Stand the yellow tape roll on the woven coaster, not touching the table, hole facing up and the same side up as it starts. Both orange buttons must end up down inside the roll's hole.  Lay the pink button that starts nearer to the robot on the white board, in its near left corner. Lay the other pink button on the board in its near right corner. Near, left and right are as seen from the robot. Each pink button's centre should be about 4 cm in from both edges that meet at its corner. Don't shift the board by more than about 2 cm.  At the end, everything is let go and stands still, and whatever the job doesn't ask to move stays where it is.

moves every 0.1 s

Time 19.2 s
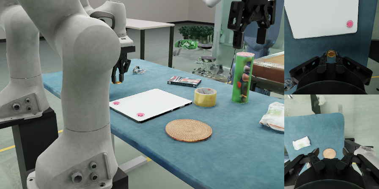C521 R565531417502600500419501442085e450446387 L477594550500600500418500443026e413445515

L536494450
L537497451
L537500450
L537502450
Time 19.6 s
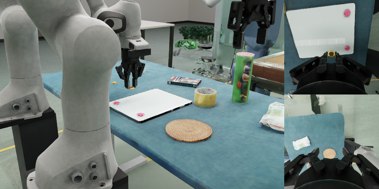C521 R565531417502600500419501442085e450446387 L493594528500600499418499443026e418446511

L537501451
L537501452
L537501452
L537501451
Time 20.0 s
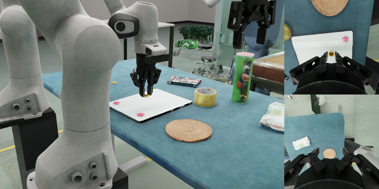C521 R565531417502600500419501442085e450446387 L508594507500600499418499443026e427450509

L538501451
L538500451
L538501452
L536502454
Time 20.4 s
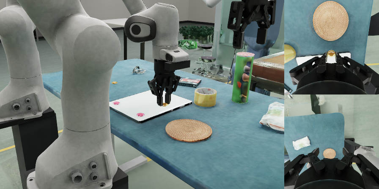C521 R565531417502600500419501442085e450446387 L524595485500600499418499443026e439456506

L534503456
L530505462
L528506466
L523510473
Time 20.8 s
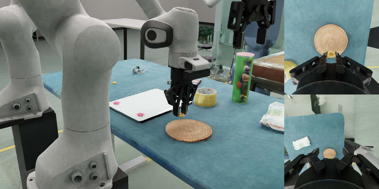C521 R565531417502600500419501442085e450446387 L536598469500600499418499443026e449463501

L520512477
L513515485
L509515491
L504512497
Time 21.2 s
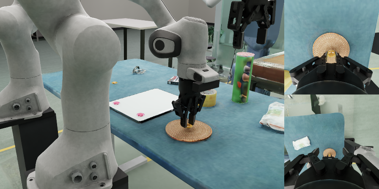C521 R565531417502600500419501442085e450446387 L540605462499600499418499443026e455470498

L502508500
L501502501501500500524
L501499500501500500524
L501499500500500500524
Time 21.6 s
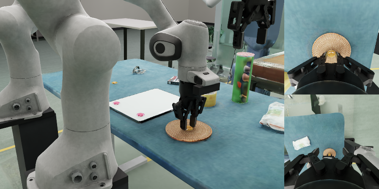C521 R565531417502600500419501442085e450446387 L541606462499600500418499443038e456471498

L500499500500500500517
L500499501500500500508
hold
hold
L500491500
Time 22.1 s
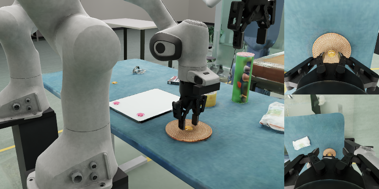C521 R565531417502600500419501442085e450446387 L541606463499600500418499443050e455470498

L500484500
L495475506500502500500
L491473512500504500500
L482477529499507500500
